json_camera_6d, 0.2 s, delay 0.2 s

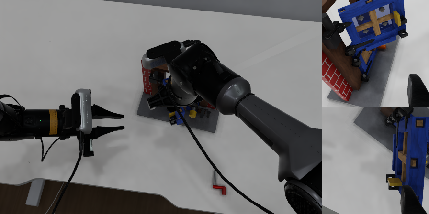R 39 -16 754, -5 21 98, 93 -36 13, 26. L -97 35 786, 90 1 45, 8 98 -18, 19. Camera 886, 0 -40 -92
{"right": {"position": [0.039, -0.016, 0.754], "rotation": [-0.375, -0.910, 0.179, 0.926, -0.356, 0.128], "gripper": 0.026}, "left": {"position": [-0.097, 0.035, 0.786], "rotation": [0.438, -0.200, -0.877, 0.082, 0.980, -0.183], "gripper": 0.019}}

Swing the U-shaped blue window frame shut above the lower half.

{"right": {"position": [0.040, -0.017, 0.745], "rotation": [-0.375, -0.910, 0.178, 0.925, -0.356, 0.128], "gripper": 0.025}, "left": {"position": [-0.097, 0.035, 0.787], "rotation": [0.438, -0.199, -0.877, 0.082, 0.980, -0.182], "gripper": 0.020}}
